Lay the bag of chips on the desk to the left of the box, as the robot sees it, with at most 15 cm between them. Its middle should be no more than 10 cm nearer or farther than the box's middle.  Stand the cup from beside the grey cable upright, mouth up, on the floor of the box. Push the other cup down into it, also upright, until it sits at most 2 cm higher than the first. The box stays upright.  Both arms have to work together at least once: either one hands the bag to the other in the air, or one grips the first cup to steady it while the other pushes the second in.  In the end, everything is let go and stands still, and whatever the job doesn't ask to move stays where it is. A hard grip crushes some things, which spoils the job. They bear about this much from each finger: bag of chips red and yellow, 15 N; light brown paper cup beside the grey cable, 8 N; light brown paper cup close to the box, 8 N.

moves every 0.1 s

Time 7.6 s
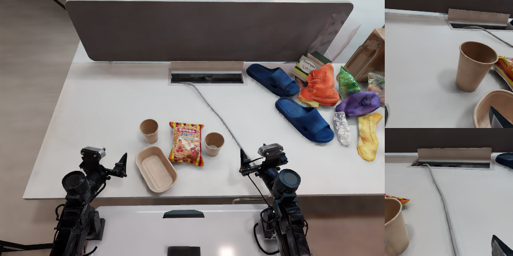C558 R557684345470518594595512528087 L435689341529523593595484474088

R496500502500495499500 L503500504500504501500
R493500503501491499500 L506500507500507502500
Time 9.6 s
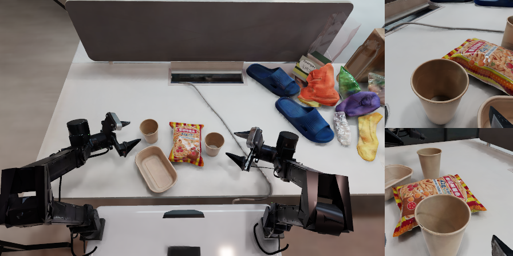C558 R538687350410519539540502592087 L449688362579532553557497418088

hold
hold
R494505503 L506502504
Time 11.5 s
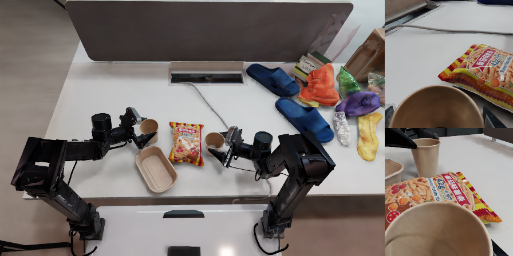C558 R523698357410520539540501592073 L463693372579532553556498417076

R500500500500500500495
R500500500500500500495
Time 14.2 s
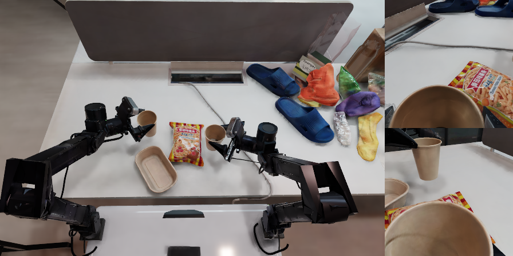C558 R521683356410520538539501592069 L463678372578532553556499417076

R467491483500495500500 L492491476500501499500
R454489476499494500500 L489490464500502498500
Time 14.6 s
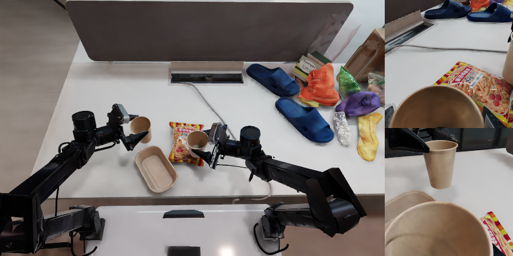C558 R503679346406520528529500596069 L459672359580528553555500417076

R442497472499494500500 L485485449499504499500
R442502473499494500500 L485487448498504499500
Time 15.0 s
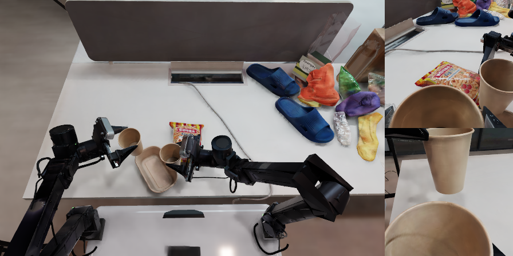C558 R481681333404522517518501598069 L454665341582526551553501415076

R459504482500496502500 L493496466497503499500
R472501490500498502500 L496497477497503499500
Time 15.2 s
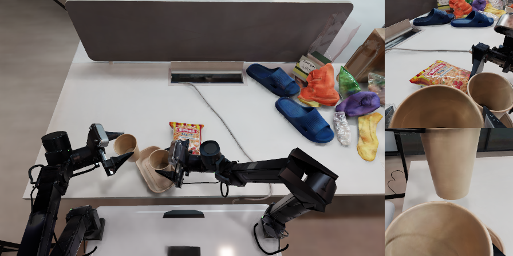C558 R474682329403522514515501599069 L452663336583525550552500414076

R487499497 L498500488
R495498500 L500502494
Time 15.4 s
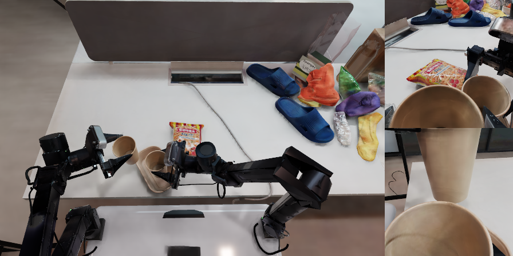C558 R472682328403522514514501599069 L452663334583526549551499414076

R499497502 L501502497
R500498502 L501501498
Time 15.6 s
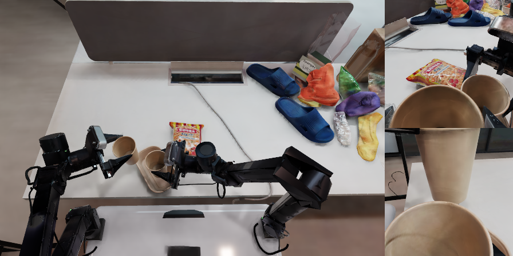C558 R472682328403521514515501599069 L452663334583526549551499414076

L501501498
L501501498
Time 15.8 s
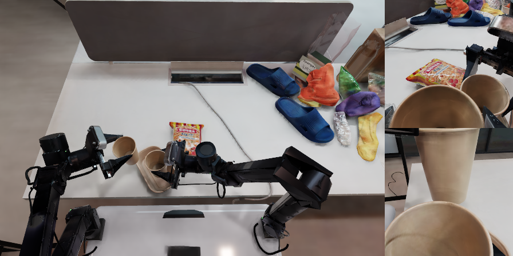C558 R472682328403521514515501599069 L452663334583526549551499414076

L501501498
hold
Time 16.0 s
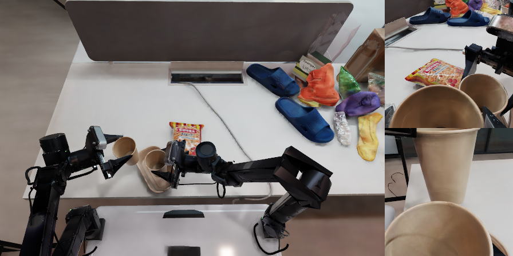C558 R472681329403521514515501599069 L452663334583526549551498414076

hold
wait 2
R500512499
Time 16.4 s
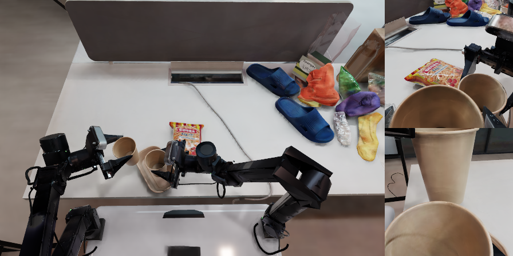C558 R472682329403520515515501599069 L452663334584526549551498414076

R499524499
R499533499
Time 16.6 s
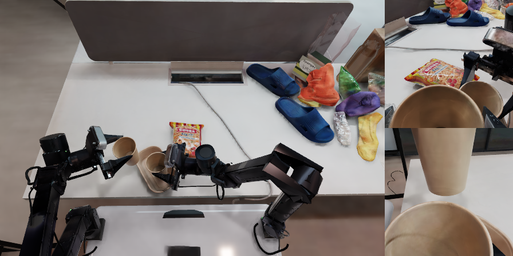C558 R472688329403522514515502599069 L452663334584526549551498414076

R499533500
R499524500 L510500497500503499500
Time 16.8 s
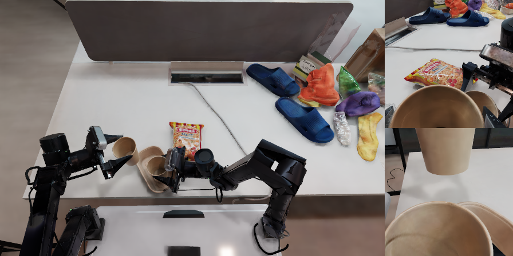C558 R472695328404522514515502599069 L453663333584525548550498413076

R499515500 L520500494501507498500
R499504500 L535499491501513497500
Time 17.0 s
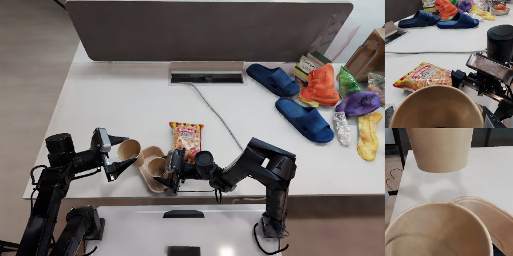C558 R471697329403521515515501599069 L458663331588524541542498409076

L546499490502517497500
L541498493502514497500
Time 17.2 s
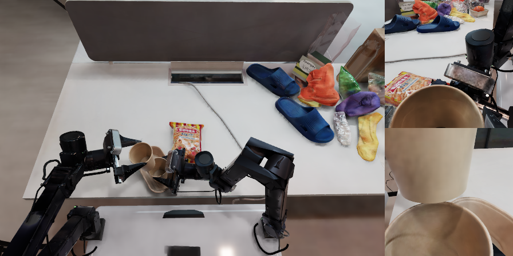C558 R471697329403520515515501599069 L467664328593522528529498404076

L530498497502508497500
L514508502
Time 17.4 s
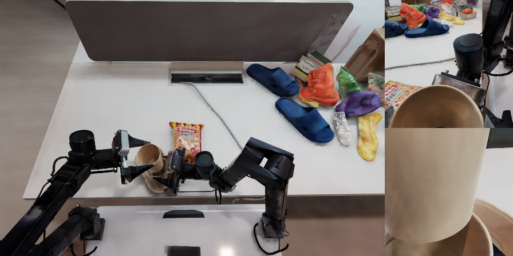C558 R471697329403520515515501599069 L472664327595520523524498403076

L504518504
L500528506500498502500
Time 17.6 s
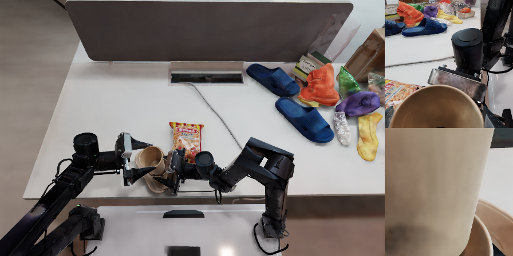C558 R471697329403520515515501599069 L473669327595520522523497403076

L502532506500498503500
L505537506501498507500
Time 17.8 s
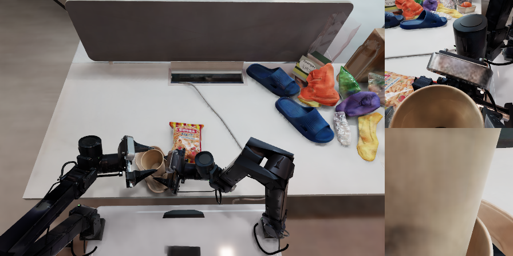C558 R471697328403520515515501599069 L474675328595523522523496403076

L507539506501498509500
L505533505501498508500
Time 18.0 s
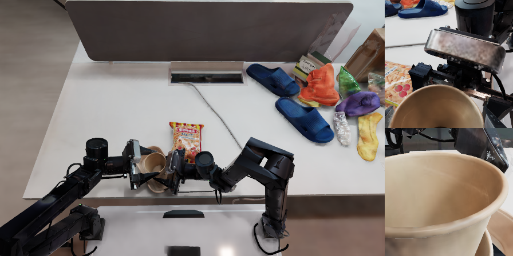C558 R471697328403520514514501599070 L475682328593528522524497403076

L503527504501498506500
L501519503501499503500
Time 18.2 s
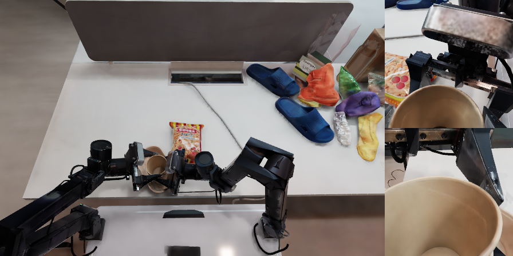C558 R471697328403520513514501599070 L475687328593531522524497403076

L500516503
L500508502
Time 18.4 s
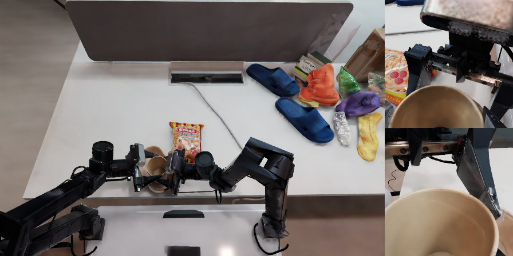C558 R471697328403520513514501599070 L476689328592531522524497403077

L499503502
L499502502
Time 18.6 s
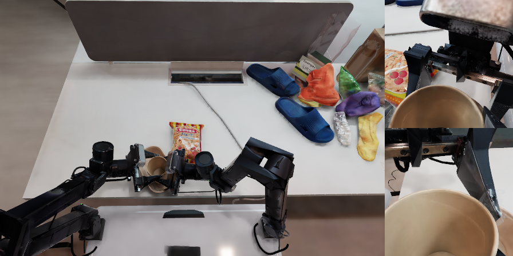C558 R471697328403520513514502599070 L476689328592531522524498403077

L499502501
L499502501
L499502501
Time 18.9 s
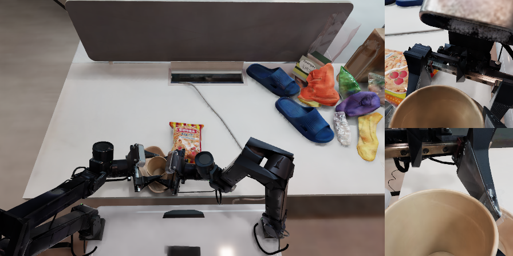C558 R471697328403520513514501599069 L476689328593531522524498403076

L499502502
L499502502
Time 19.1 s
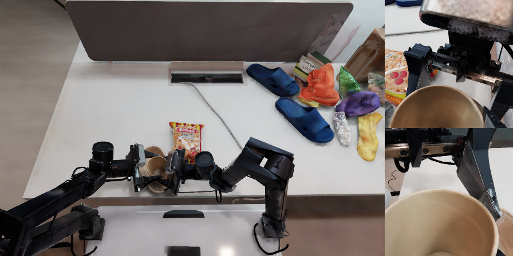C558 R471697328403520513514502599069 L476689328593531522524498403076

L499502501
L499501501
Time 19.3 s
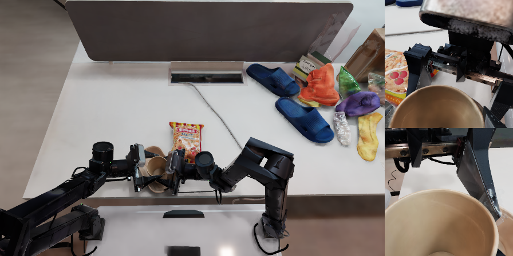C558 R471697328403520513514502599069 L476689329593531522524498403076

L499502501
L499502501
hold
R500500500501500499514 L499501501500499501514
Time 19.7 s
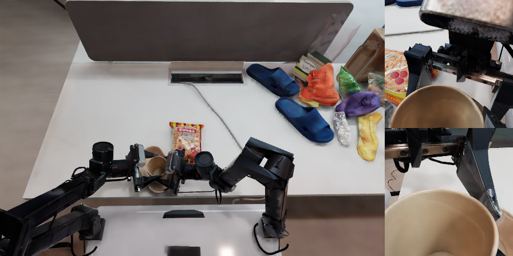C558 R471698328403521514515501599072 L475690329592531523524498403078

R500500500500500500514 L500501501500499501511
R499499498500499500509 L501499499500500500507
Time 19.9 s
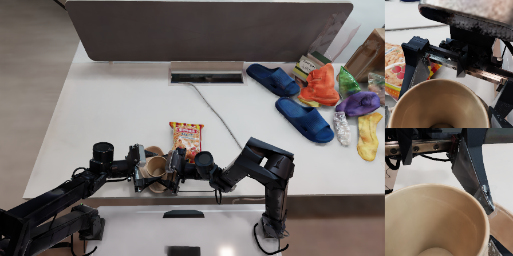C558 R472698330404522517518501598082 L475691329591533524526498403086

R498496495501497502500 L502496499
R498496495501497501500 L501496499
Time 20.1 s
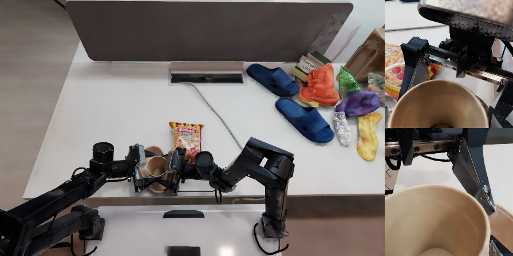C558 R472698329404522516517501599082 L475691329591533524526498403086

R498497496 L501497500
R499499497 L501497499
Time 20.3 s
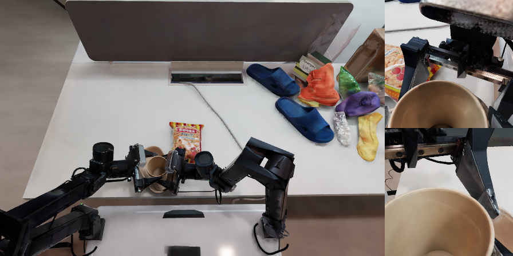C558 R471698329403521515516501599082 L475690329592533524526498403086

R510497496 L494491498
R520494495 L487486497
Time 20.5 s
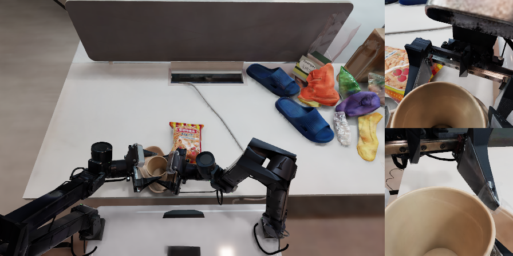C558 R474697328403521515515501599082 L474688329592532524526499403086

R535490493 L484485501494499500495
R544488491 L485488505488498501495
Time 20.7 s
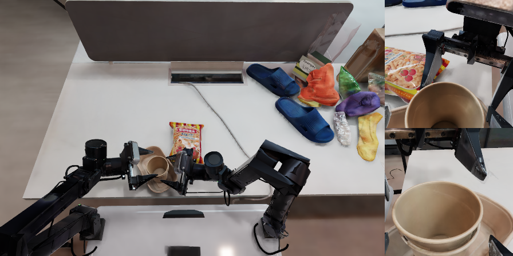C558 R481694327403520515516501599082 L471685330592532524527496404084

R555484485 L493497518476494502500
R561482479 L501505528467491502500
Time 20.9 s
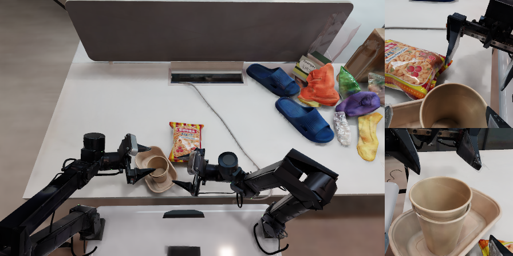C558 R492689325403519516516500599082 L470684334591536522530482407082

R565484475 L506511536462488502500
R567488474498498498500 L507513539460486503500
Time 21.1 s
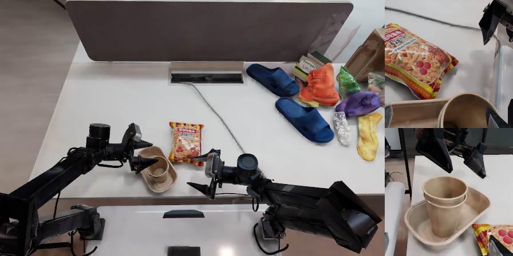C558 R505684321403517517517497599082 L471686341589541520537461416082

R567496472496498497500 L509515537459486503500
R567502469494497497500 L510517535458486504500
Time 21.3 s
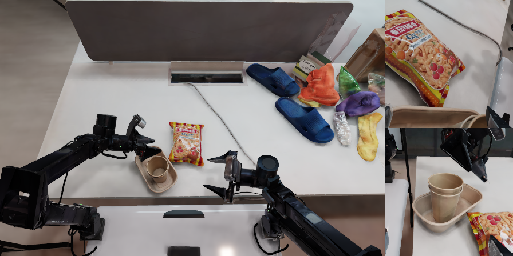C558 R518681319403517518518496598082 L472689349587546516544441432082

R550507472492497497500 L511520533458486504500
R533503475494496500500 L513522532458486504500
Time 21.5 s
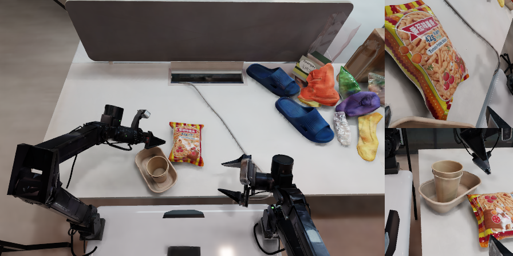C558 R528682316404521518518500598082 L475692356586551511549427453082

R515501483498496501500 L513523529459486503500
R504499488500497502500 L513522528460487503500
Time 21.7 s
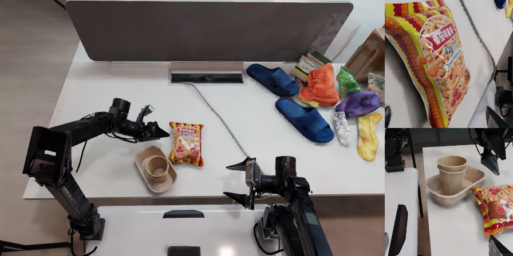C558 R530683313404521516517502599082 L477696362585553505553419476082

R499497494502498502500 L510517519469490503500
R499496498 L507511511477493502500
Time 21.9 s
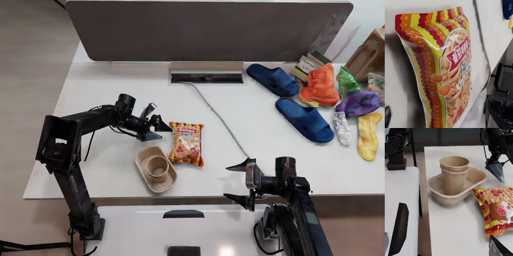C558 R530683313403521515516500599082 L478700366584555501555417494082

R499496498 L504504503487496501500
R499497498 L501501499494498500500
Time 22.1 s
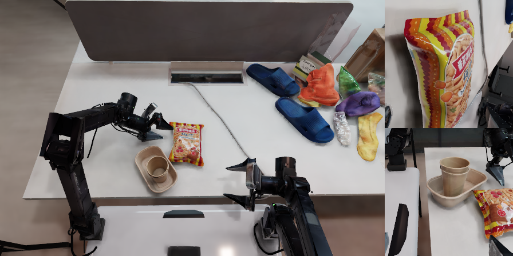C558 R530682312403520515515499599082 L479700367583555500555417500082

R499498498 L501499497
L501499497
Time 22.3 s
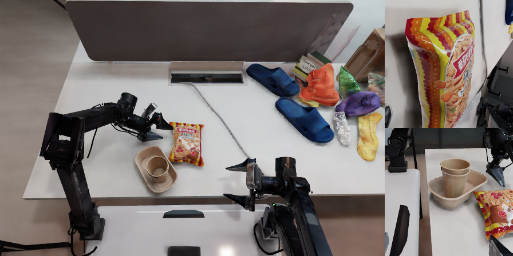C558 R530682312403519515515500599082 L479700367583555500555417501082

L501499497
L500499497
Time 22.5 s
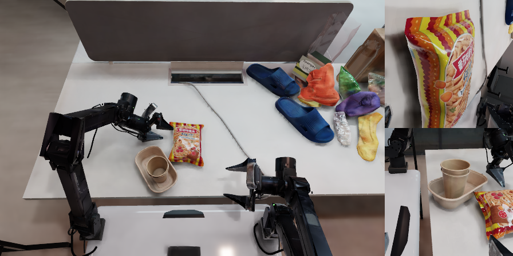C558 R530682312403519515515501599082 L479701367583555499555417501082

L500499498
hold
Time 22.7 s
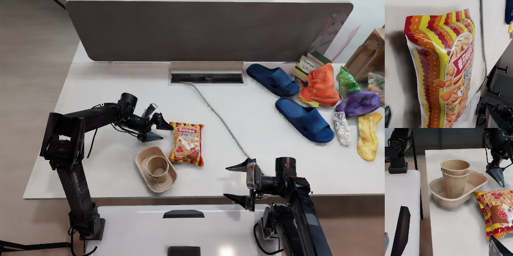C558 R530682312403519515515501599082 L479701367584555499555416502082

hold
hold
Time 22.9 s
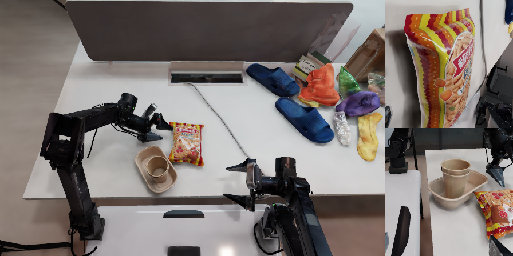C558 R530682312403519515515501599082 L479701367584555499555416502082

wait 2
L510505499
L519511499
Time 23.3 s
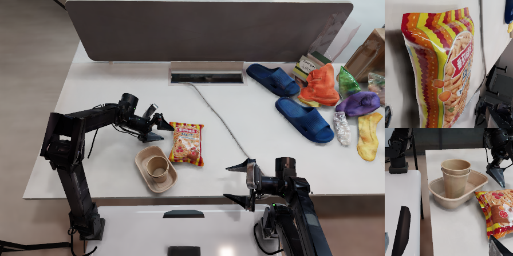C558 R530682312403519515515501599082 L481701366584554498554416502082

L527516499
L527521501
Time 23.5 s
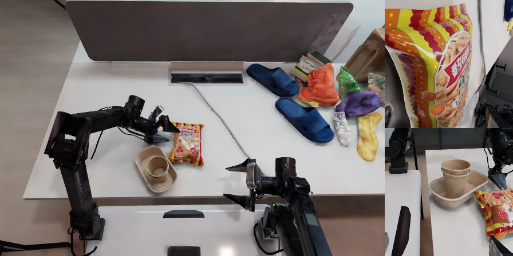C558 R530682312403519515515501599082 L487703365584554497554416501082

L520519503
L514514504
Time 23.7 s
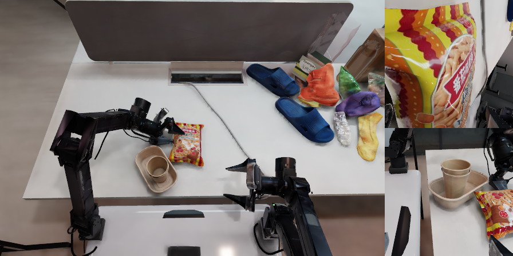C558 R530682312403519515515501599082 L490706365584554497554416501082

L506509504501498502495
L502507503501499502495
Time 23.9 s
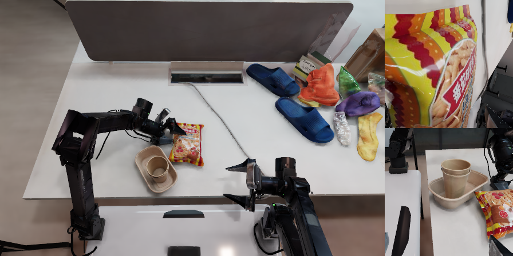C558 R530682312403519515515501599082 L492707366584554498554416501079

L499506503500499502494
L499506503500499502494
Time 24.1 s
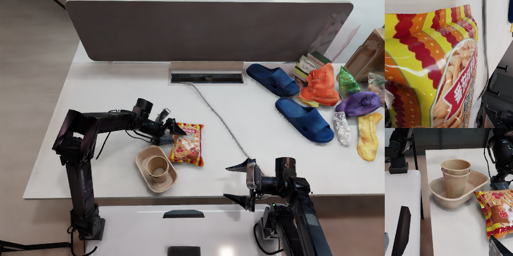C558 R530682312403519515515501599082 L492707366584554498554416502076

L499505503500499502494
L499504503501499501494
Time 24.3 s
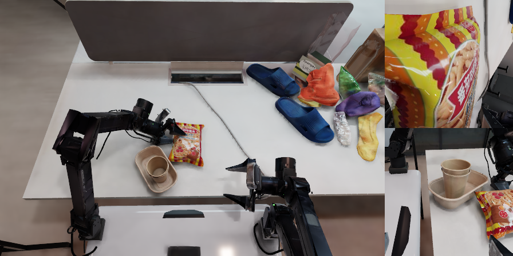C558 R530682312403519515515501599082 L492707366584555498555416502072

L499503502500499501494
L500502501500500501494
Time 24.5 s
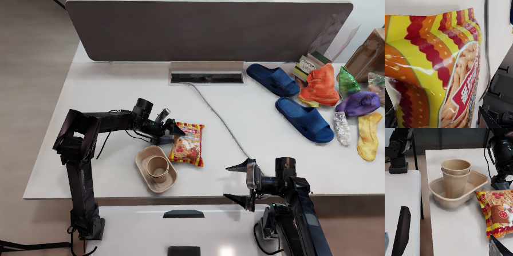C558 R530682312403519515515501599082 L491708366583555498555417502067

L499502501500500500494
L500500500500500500494
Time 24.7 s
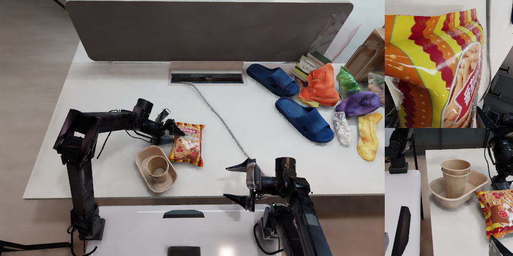C558 R530682312403519515515501599082 L491708366583555498555417502064

L500500500500500500494
L500499500500500500494
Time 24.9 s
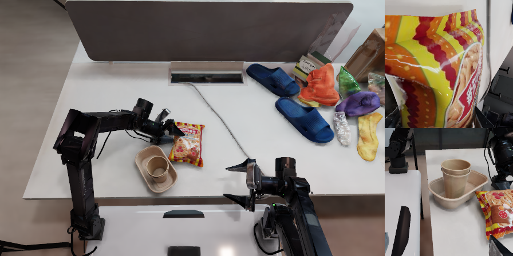C558 R530682312403519515515501599082 L491708366583555498555417502060

L500499500501500500494
L500500500500500500494
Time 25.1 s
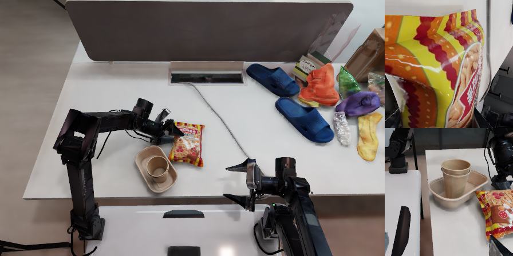C558 R530682312403519515515501599082 L491708366583555498555417502056

L500499500500500500494
L500499500500500500494
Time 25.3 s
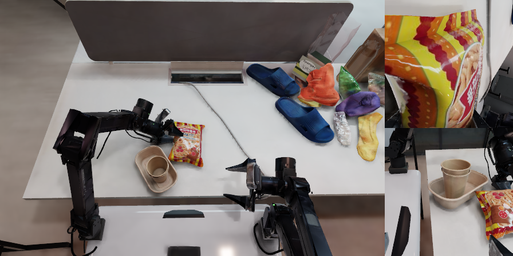C558 R530682312403519515515501599082 L491708366583555498555417502054

L500499500500500500494
L500500500500500500494
